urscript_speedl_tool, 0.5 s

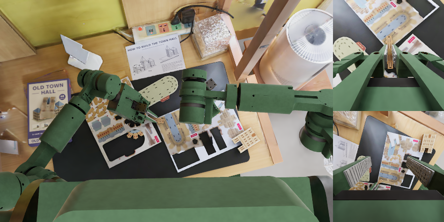R 116 999 306, 16 98 14, 60 2 -80, 83. L -53 1126 274, 49 86 -11, -29 4 -96, 10. Camera 1160, 0 97 26, 100 0 0

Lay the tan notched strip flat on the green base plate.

speedl(in_tool([0.000, 0.000, 0.000, 0.00, 0.00, 0.00]), a=5) # right
rq_move(1) # right
speedl(in_tool([-0.013, -0.055, -0.006, 0.20, 0.00, -0.33]), a=5) # left
rq_move(231) # left
